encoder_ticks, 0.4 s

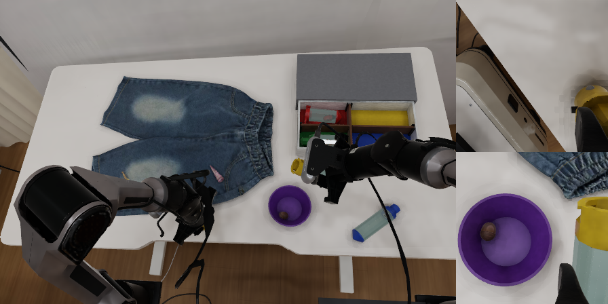R joints 27 98 -45 57 25 -102, 280 -76 137, 20 50 -84, 97 -20 11, 35. L joints -34 104 -30 10 19 -103, 186 192 38, 0 1 -100, 86 -51 0, 21. Camera 1 1 856, 41 15 -90, 5 -99 -14
2350,3166,1540,2696,2329,882,35,1659,3235,1706,2165,2269,872,21

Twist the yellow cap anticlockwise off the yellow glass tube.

2350,3166,1540,2696,2329,882,0,1658,3237,1706,2167,2266,871,40
